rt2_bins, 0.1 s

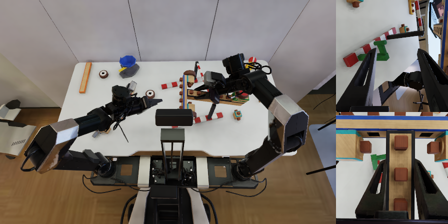R 245 -93 240, 7 83 -55, 99 -1 12, 31. L 229 74 192, 47 -78 -41, -16 -54 83, 48. Camera -173 1 859, 47 3 -88, 3 -100 -2

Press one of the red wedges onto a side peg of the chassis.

0 128 128 128 128 128 128 255 133 145 117 150 125 135 125
